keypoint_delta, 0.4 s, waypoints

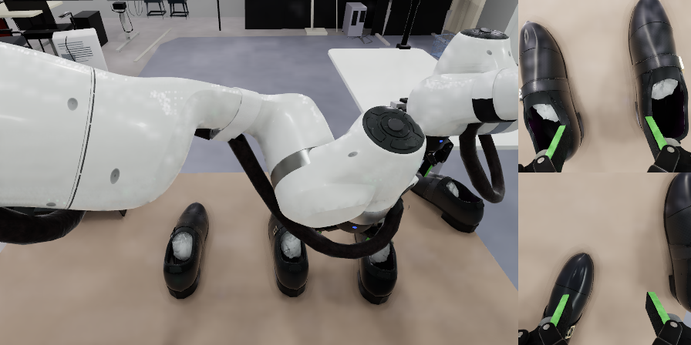R 352 482 581, -3 99 14, 98 0 20, 88. L 166 499 412, 7 94 34, 98 -1 -18, 88. Camera 628, 0 63 78, 100 0 0

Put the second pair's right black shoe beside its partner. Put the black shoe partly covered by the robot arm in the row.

R595498539500501490497501503 L592505484502496510503493518
